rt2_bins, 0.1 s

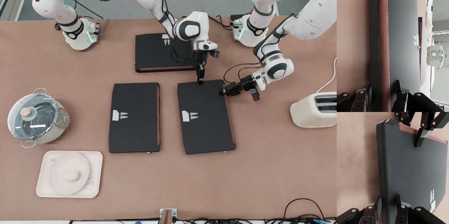R 311 192 46, 71 5 -70, 70 5 71, 29. L 386 313 31, 23 -86 -46, 6 -46 89, 41. Camera 854 30 1052, -34 -1 -94, 1 100 -2

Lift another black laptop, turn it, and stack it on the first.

0 127 127 128 128 127 127 99 128 129 132 124 128 128 255
